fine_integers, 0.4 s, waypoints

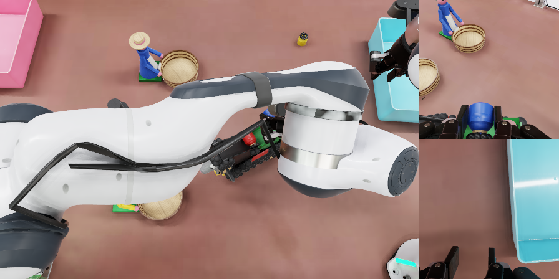R 456 -412 194, 13 -1 -99, -12 -99 0, 36. L 317 -118 234, 58 36 -73, 53 -85 0, 30. Camera -4 -1 896, 36 3 -93, 3 -100 -2
45577,-41219,19372,31261,-1828,2014,3568,31696,-11830,23425,-26419,-7551,-10416,2967

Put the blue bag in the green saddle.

45602,-41208,19367,31259,-1828,2034,3525,30947,-12805,20719,-26254,-7368,-10814,15
